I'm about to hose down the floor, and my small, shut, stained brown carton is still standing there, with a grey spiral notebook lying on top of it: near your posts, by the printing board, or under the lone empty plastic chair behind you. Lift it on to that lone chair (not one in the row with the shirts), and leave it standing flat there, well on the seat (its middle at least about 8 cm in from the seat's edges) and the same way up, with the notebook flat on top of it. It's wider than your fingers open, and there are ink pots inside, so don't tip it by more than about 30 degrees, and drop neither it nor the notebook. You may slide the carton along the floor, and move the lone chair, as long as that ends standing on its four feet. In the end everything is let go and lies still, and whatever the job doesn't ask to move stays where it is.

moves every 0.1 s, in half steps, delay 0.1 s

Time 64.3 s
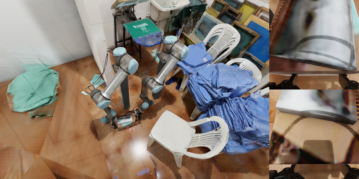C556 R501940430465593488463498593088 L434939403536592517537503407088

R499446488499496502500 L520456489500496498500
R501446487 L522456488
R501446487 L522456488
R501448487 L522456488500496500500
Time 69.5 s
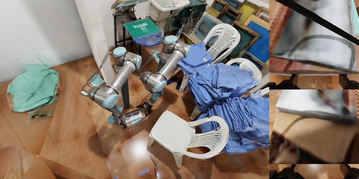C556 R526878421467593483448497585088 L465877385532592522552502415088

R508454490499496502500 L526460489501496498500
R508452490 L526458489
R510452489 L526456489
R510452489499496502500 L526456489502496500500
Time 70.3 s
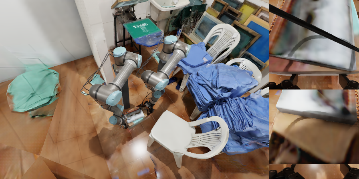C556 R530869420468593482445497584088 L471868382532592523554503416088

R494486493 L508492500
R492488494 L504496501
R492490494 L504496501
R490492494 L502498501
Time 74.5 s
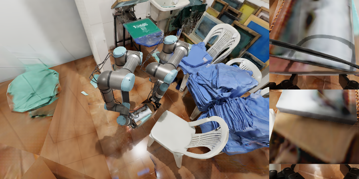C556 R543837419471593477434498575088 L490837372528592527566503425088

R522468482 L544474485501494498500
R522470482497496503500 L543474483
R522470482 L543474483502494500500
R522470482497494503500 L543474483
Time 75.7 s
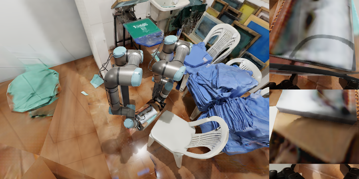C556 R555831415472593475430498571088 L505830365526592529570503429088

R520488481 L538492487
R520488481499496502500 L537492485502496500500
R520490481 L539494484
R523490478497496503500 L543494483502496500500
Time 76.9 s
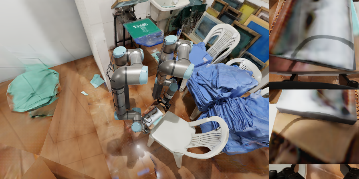C556 R566829410473593474426498567088 L519828358525592531574502433088

R526490479 L542496486500496500500
R528490479499496502500 L546496485
R530490478 L548496484502494500500
R530490478498496500500 L547496482
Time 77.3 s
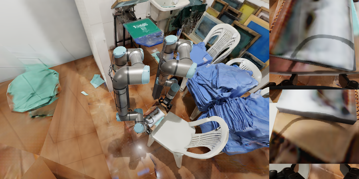C556 R570829409473593474425497566088 L523828356524592531575502434088

R529490476 L547496482
R529490476496496501500 L547496482502496500500
R522490480 L538496489
R524490480 L538498489
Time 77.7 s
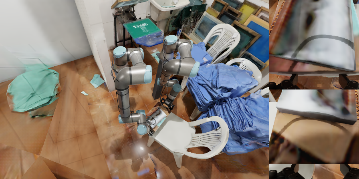C556 R574828407474593473424497565088 L529827353524592531576503435088

R526490479 L538498489501496498500
R528490479498498500500 L542498486
R531490476 L546498485
R533492475 L548498484
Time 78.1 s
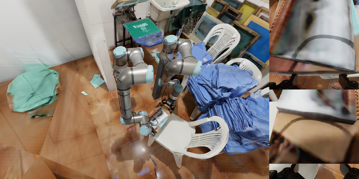C556 R578828405474593472423498564088 L533827351524592532577502436088

R533492475499498502500 L548498484500496500500
R533492475 L550496484
R535492475499496502500 L550496484
R526492479 L538498489
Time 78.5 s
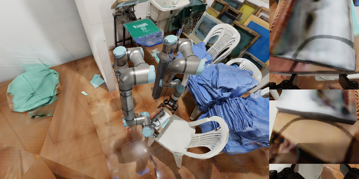C556 R583827404475593473422497563088 L538827349523592532578502437088

R526492479 L538500489
R527494477 L538502489
R531496476 L542502486
R535496473 L546502485
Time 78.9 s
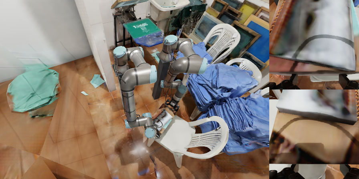C556 R586827402475593472421497562088 L543826347523592532578502437088

R537496473 L548504484502498500500
R538496472 L550504484
R538496472 L550504484
R538496472 L550504484
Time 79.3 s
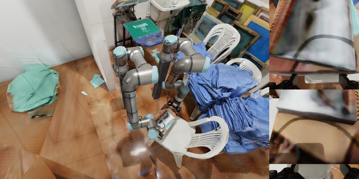C556 R591828400475593472421497562088 L548827344523592532578502438088

R529496476 L538502489
R529496476 L538504489
R529498476 L538504489
R533498475 L542506488
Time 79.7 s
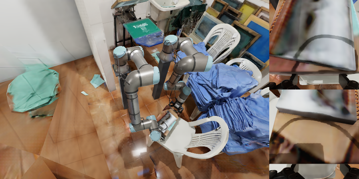C556 R596828398475593472421497562088 L552827342522592532578503438088

R537500474 L546506487
R539500474 L548506486
R541500474 L550506486
R541500474 L550506486
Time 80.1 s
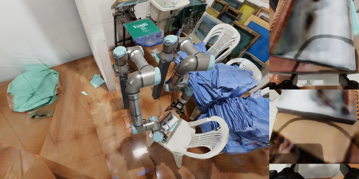C556 R601828396475593472421497562088 L557828340522592532578503438088

R539500474 L548506486
R530498478 L539504490
R522506480 L531512492
R515512484 L524520496
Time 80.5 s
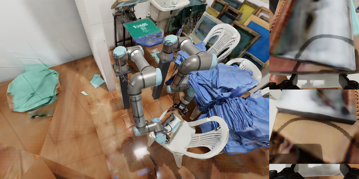C556 R606829394475593472421497562088 L562829338522592532578503438088

R509520485 L518526498
R506524490 L516528500
R504526491 L515528503
R502524491 L513526503
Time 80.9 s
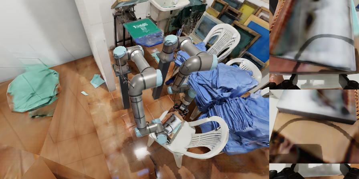C556 R608831393475593472421497562088 L564831337522592532578503438088

R502522491 L511524503
R500520492 L511522503
R500518492 L511520502
R500516492 L511518502
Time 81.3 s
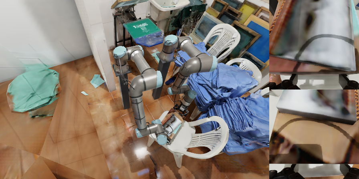C556 R608834392475593472421497562088 L565834337522592532578503438088

R500514492 L511516502
R499512494 L509514504
R499510494 L509514504
R499508494 L509512504
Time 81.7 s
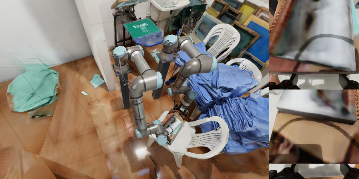C556 R609836392475593472421497562088 L565836337522592532578503438088

R498508492 L509512504
R498506492 L509510504
R496506493 L507510504
R496506493 L507508504
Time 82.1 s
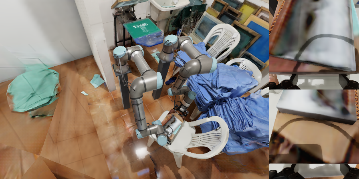C556 R609837392475593472421497562088 L566837337522592532578503438088

R497506495 L507508504
R497506495 L507508504
R497506495 L509508504
R498506492 L509508504
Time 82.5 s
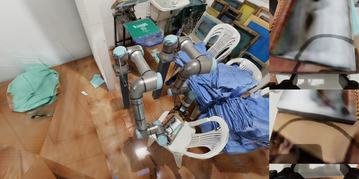C556 R610838392475593472421497562088 L566838337522592532578503438088

R498506492 L509510504
R498506492 L509510504
R496504493 L507508504
R496502493 L507506504
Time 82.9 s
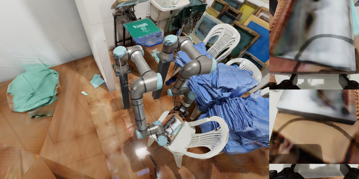C556 R610839392475593472421497562088 L566839337522592532578503438088

R496502493 L507504504
R495500495 L507502504
R495500495 L505502505
R495498495 L505502505
R494498493 L505500505
R494498493 L505500505
R494496493 L505500505
R494498493 L505500505
R494496493 L505500505
R494496493 L505500505
R494496493 L505500505
R494496493 L505500505
R503494503 L499498494
R509492512 L490496486
R512492516 L487496482
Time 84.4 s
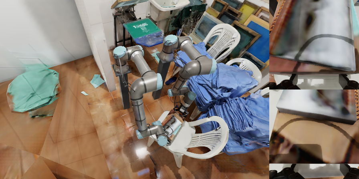C556 R610840392475593472421497562088 L567840337522592532578503438088

R515482519 L484486477
R517474520 L481476474
R518468522 L481468472
R515464521 L480460470
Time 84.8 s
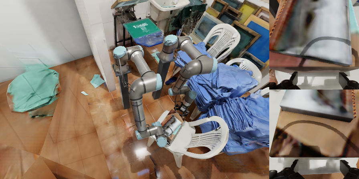C556 R612838394474592472421497562088 L565839335523591533579503438088

R513458518 L485452471
R510454514 L488448476
R507452511 L489446482
R506452509 L492446485
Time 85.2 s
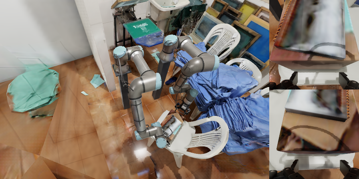C556 R613834396474592471421497562088 L564835333523591533579503438088

R506450507 L492446485
R505452505 L492446485
R503452505 L493446487
R503450505 L493444487
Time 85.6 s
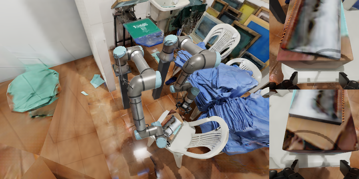C556 R614828397474592471421497562088 L563829332523591533579503438088

R503450505 L495444487
R503450505 L495444487
R503450505 L495444487
R503450505 L495444489
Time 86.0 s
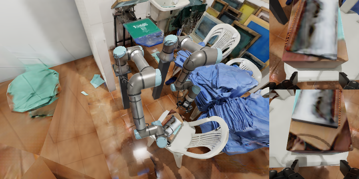C556 R615822398474592471421497562088 L562823332523591533579503438088

R503450505 L493444489
R501456504 L493450489
R501456504 L493450489
R501456504 L493450489
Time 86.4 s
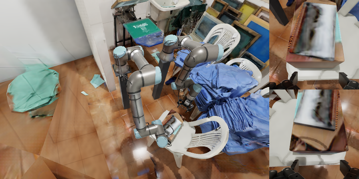C556 R615816398474592471421497562088 L562817331523591533579503438088

R503454505 L495448489
R503452505 L495446489
R503450505 L495444489
R503450505 L495444489
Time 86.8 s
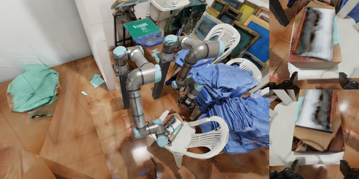C556 R615811398474592471421497562088 L562812331523591533579503438088

R503450505 L493444489
R503452505 L493448489
R501464504 L493460489
R500476502 L496470491
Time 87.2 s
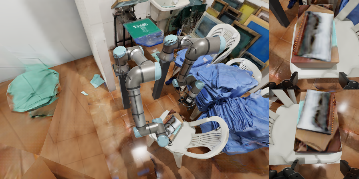C556 R616805399474592471421497562088 L561806330523591533579503438088

R500486502 L496480493
R500494500 L496486493
L496490493
L496492493
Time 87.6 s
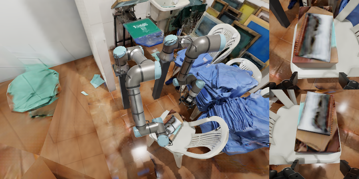C556 R616803399474592471421497562088 L561804330523591533579503438088

L499494494
L499496494
L499498496
hold
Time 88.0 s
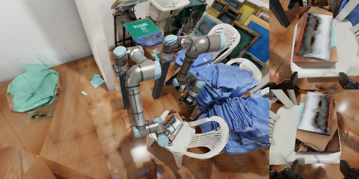C556 R616803399474592471422497562088 L561803329523592533579503438088

hold
hold
hold
hold
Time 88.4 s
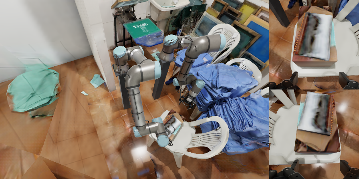C556 R616803399474592471422497562088 L561803329523592533579503438088

hold
hold
hold
hold
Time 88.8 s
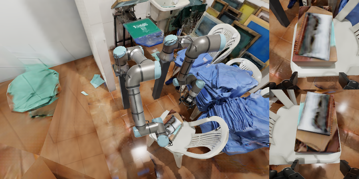C556 R616803399474592471422497562088 L561803329523592533579503438088

hold
hold
hold
hold
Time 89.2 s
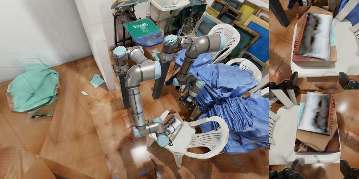C556 R616803399474592471422497562088 L561803329523592533579503438088

done
